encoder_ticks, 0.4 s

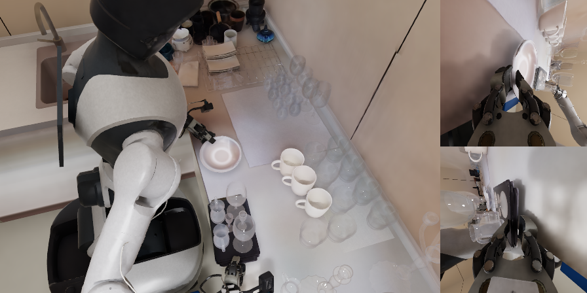R joints -135 -43 119 -89 27 -35 68, 189 -376 21, 42 79 -45, -4 -48 -87, 19. L joints 129 -65 -76 -124 20 3 -17, 234 103 26, 65 -56 -51, 14 -56 81, 5. Camera 54 -662 1083, 16 56 -81, 96 -27 0
511,1560,3398,1037,2355,1650,2821,19,3519,1304,1184,642,2279,2083,1856,5

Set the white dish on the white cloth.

511,1560,3398,1037,2355,1650,2821,0,3550,1318,1165,570,2270,2118,1840,0
